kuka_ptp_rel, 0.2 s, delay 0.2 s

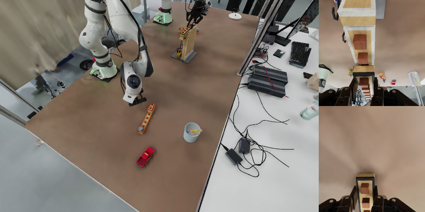R joints 22 27 -43 -136 30 121 -8, 341 -641 25, -39 29 -88, -61 -80 0, 31. L joints -12 21 -32 -107 -46 142 -90, 487 -17 291, -6 -72 -70, 100 -9 0, 31. Camera 850 -1135 850, -29 50 -82, 87 49 -1

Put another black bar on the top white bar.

R: GRIP(0.3)
L: PTP_REL {A1 0.01, A2 -0.03, A3 0.04, A4 0.05, A5 0.02, A6 -0.09, A7 -0.02}
L: GRIP(0.2)
